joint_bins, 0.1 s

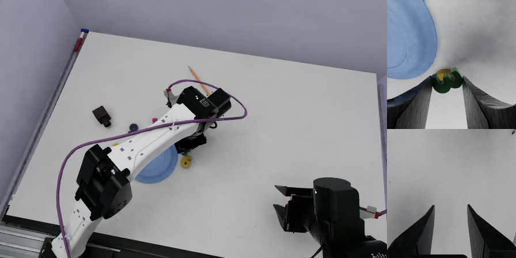R joints 18 62 52 -52 3 100, 249 -200 155, 47 7 -88, 88 11 47, 45. L joints -36 139 125 -82 -16 -70, 361 66 48, 9 27 -96, 56 -81 -18, 37. Camera 145 1 779, 36 7 -93, 19 -98 0

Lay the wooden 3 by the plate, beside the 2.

128 128 128 128 128 128 123 128 128 128 129 126 120 0
